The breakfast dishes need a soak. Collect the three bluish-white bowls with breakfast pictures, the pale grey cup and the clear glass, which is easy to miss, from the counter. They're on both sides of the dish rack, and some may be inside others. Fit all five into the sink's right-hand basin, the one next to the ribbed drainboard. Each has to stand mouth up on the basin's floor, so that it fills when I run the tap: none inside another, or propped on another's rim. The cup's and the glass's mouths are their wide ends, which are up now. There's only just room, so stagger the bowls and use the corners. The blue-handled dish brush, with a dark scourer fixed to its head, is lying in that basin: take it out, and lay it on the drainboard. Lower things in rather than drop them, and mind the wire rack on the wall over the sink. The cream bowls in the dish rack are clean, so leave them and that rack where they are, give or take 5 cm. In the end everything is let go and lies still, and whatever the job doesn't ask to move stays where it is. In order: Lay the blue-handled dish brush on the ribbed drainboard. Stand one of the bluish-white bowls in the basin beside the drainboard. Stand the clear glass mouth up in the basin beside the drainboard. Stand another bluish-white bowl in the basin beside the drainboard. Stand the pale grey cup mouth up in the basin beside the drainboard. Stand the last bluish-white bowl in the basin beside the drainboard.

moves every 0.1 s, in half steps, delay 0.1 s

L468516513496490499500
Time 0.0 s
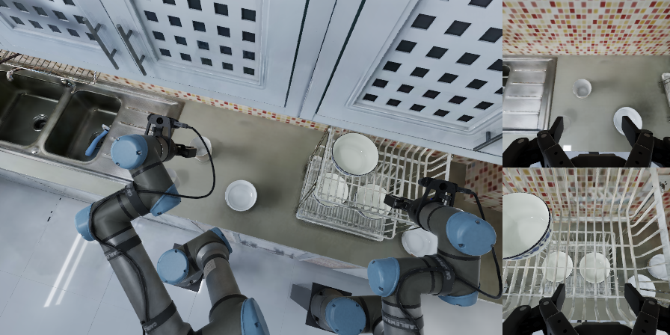C569 R617708309511588545597500476088 L441707353511588546597500476087

L388560539484466500500
L287618558467438499500
L229658544459422499500
L320608518473448498500
L350596497477456499500
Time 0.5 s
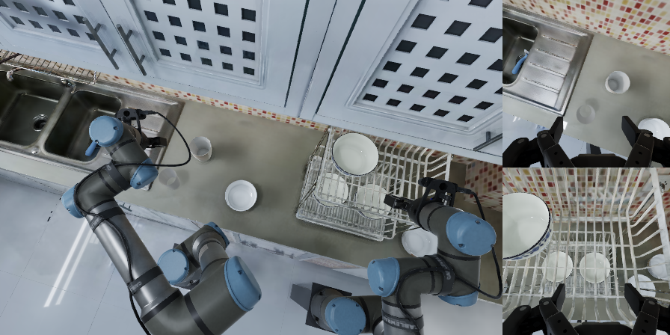C569 R617708309511588545597500476088 L400730362497596527598498518087

L393572491484470500500
L410560491485474499500
L479516497496494501500
hold
hold
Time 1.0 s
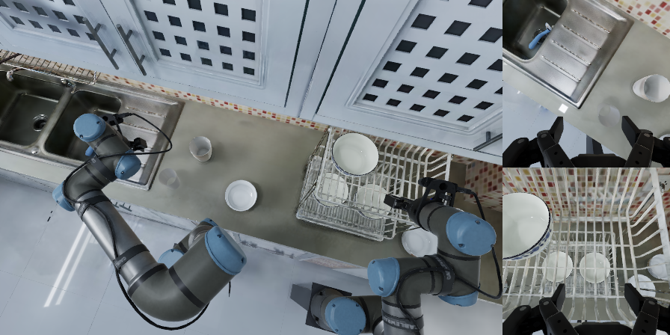C569 R617708309511588545597500476088 L387739361493598520595500531087

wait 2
L489502507500498500500
L457508528502492500500
L413520558502482502500
L368536587502474502500
L334560603503468503500
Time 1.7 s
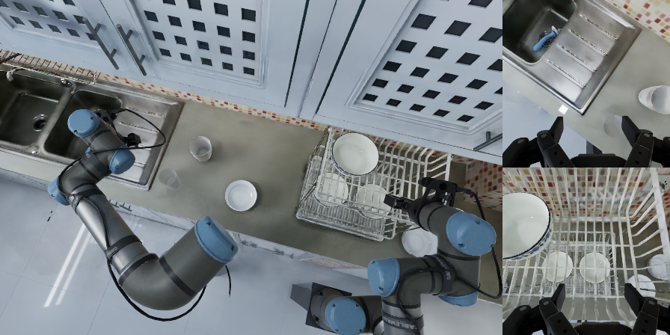C569 R617708309511588545597500476088 L374743369491598520592500540087

L309584610505464503500
L299612610505460503500
L297634603505458503500
L309650588505460503500
L329652569505464503500
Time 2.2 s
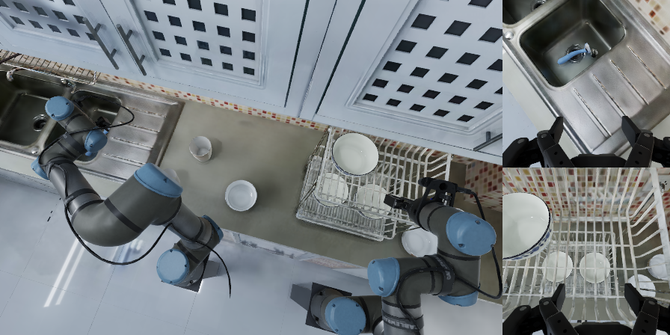C569 R617708309511588545597500476088 L329768394482596519575501566087

L358642552505470503500
L393618534503476503500
L436578518502484502500
L471534507500494500500
L492508502
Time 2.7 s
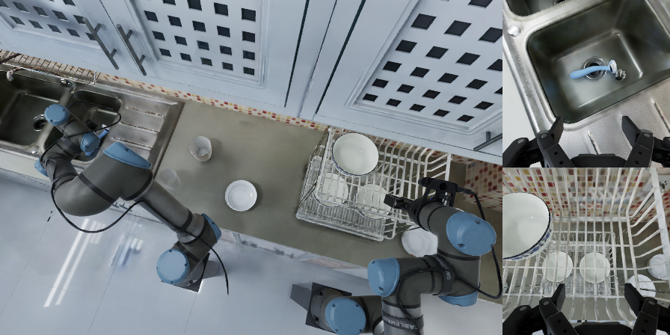C569 R617708309511588545597500476088 L307792401478596518563500578087

hold
hold
hold
L498504502
L492508508498506500500
L485516516498516500500
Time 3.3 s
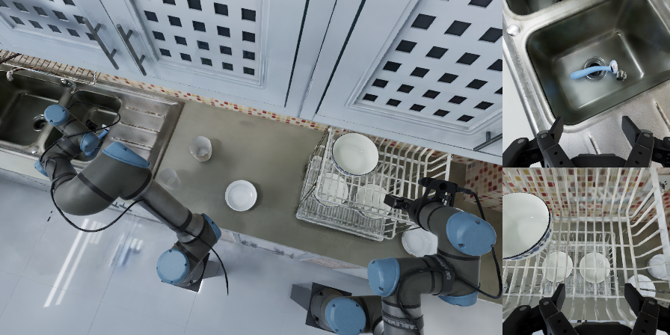C569 R617708309511588545597500476088 L307792402478596518564500577087

L477524524496526501500
L472536531494534501500
L465544535492540502500
L462552539492546502500
L460558542492550502500
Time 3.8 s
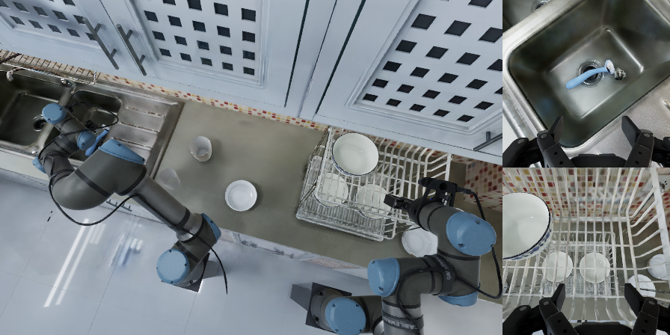C569 R617708309511588545597500476088 L300800409482596519582504557087

L458564542493554504500
L458570542493556504500
L458576540493558504500
L462580539492558502500
L465580536495558503500
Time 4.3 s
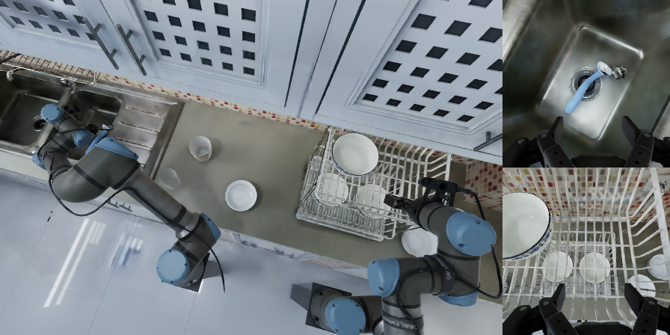C569 R617708309511588545597500476088 L290817418488597520599509515087

L469578534495556503500
L472578529497554503500
L477574524497550503500
L480568521497544503500
L485558516497538503500
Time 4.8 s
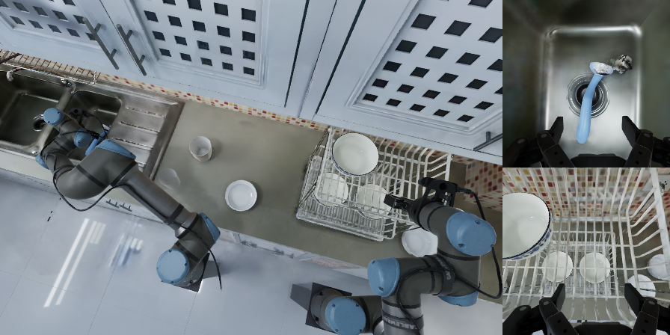C569 R617708309511588545597500476088 L284834425494598521596511473087

L489548513498530500500
L494538510500524500500
L493524506500514500500
L497510503500506500500
hold
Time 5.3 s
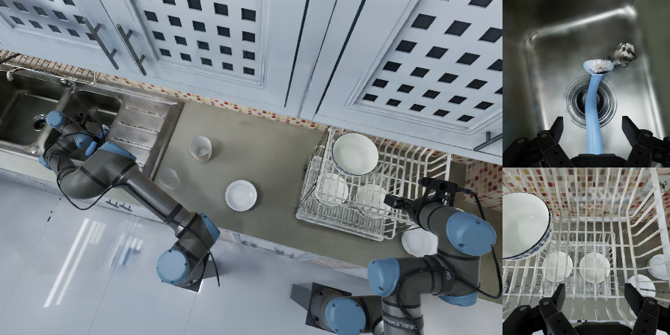C569 R617708309511588545597500476088 L282841427497598521590512457087

hold
hold
hold
L500512502500498500460
L501524504500496502460
L501532506500494502460
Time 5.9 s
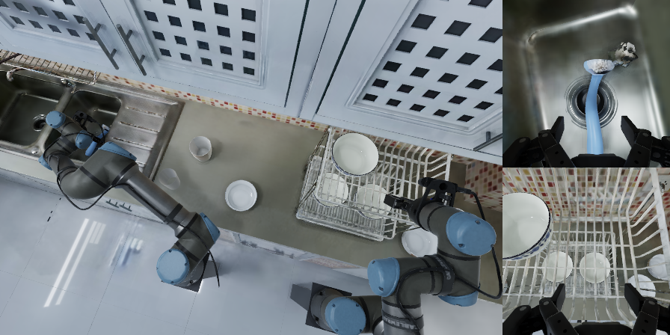C569 R617708309511588545597500476088 L282843427497598521590512459069

L501532506500494502477
L501526504500494500492
L499524504
L499526506
L500532508
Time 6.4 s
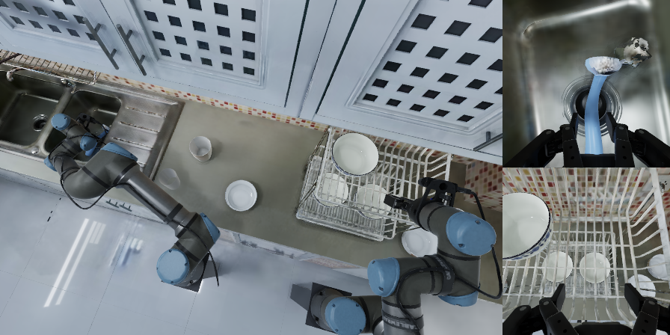C569 R617708309511588545597500476088 L282850428496598521592512462046

L500524508
L499520506
L500510502498500500460
L500506502498500500460
L502500500500500500460
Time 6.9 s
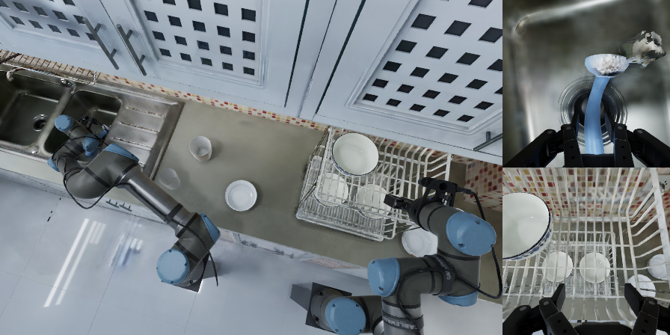C569 R617708309511588545597500476088 L282854429496598520592512462028

L500500502500500500472
L500500500500500500475
L500502500500500500475
L502474502500502500476
L503448503
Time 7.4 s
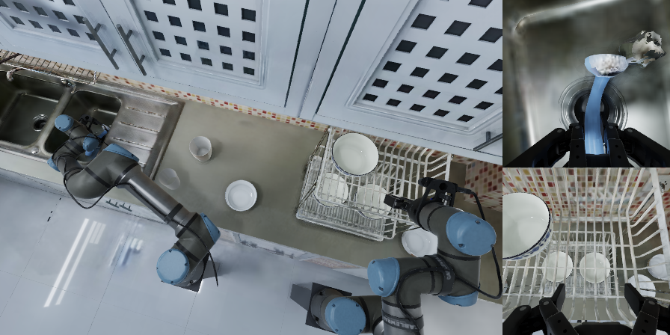C569 R617708309511588545597500476088 L282853429496598521592512462024

L509408496500494500490
L514386491500484502490
L523378474500474500490
L528380467500468500490
L532384460500466500490
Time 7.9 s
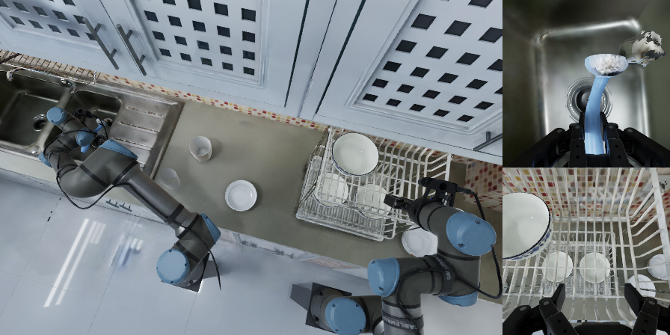C569 R617708309511588545597500476088 L286831425494598519596511474024

L530382459500464502490
L530386459500464502490
L530388459500464502490
L525406466500472502490
L521424473500478502490
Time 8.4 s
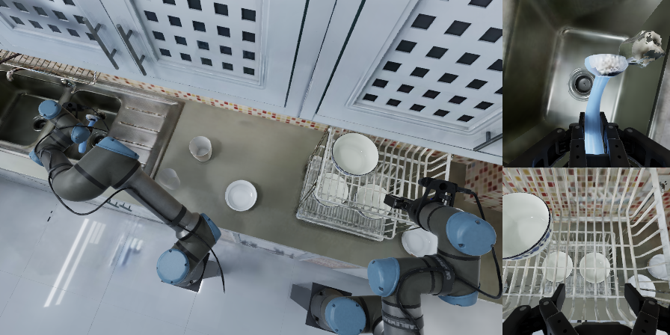C569 R617708309511588545597500476088 L293807416488598517599512502024

L511458487500488500490
L505478495
L500494502
L498496502
L498496502
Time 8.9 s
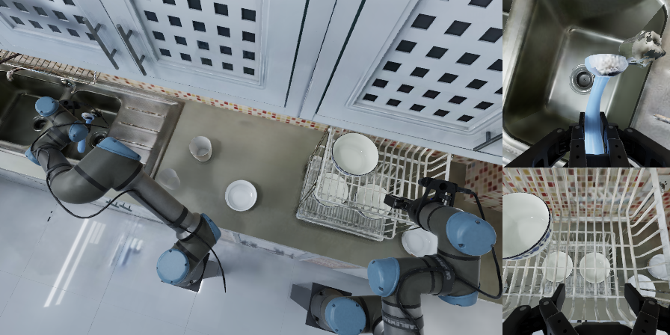C569 R617708309511588545597500476088 L295802414487598516599512507024

L498496502
hold
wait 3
L512500497500502500490
L546500494500510500490
L590500488500520500490
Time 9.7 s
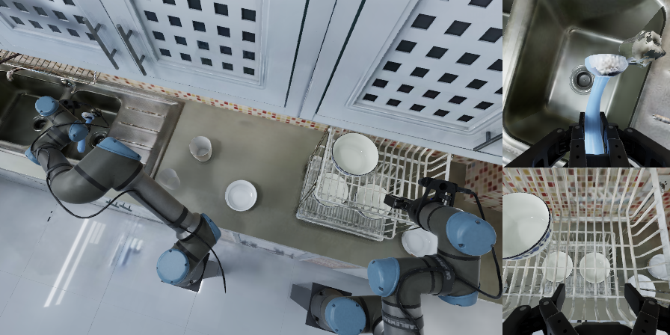C569 R617708309511588545597500476088 L297802414487598516599512505024

L631498479502528500490
L653500470502532500490
L663502460500534500490
L652506456500532502490
L628506457500526502490
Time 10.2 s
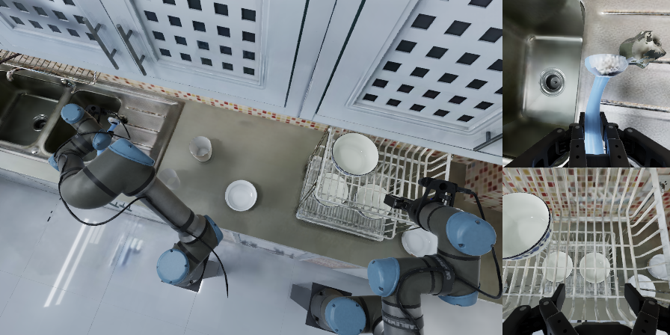C569 R617708309511588545597500476088 L331803407492598519597512481024

L584504471502516500490
L538500485500506500490
L507498496
hold
hold
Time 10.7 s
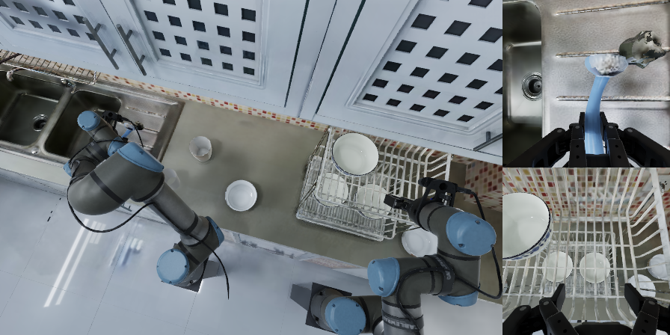C569 R617708309511588545597500476088 L341803403493598520596512475024

hold
L504510501
L509522502
L513532503
L510528500
L506524499
L502526498
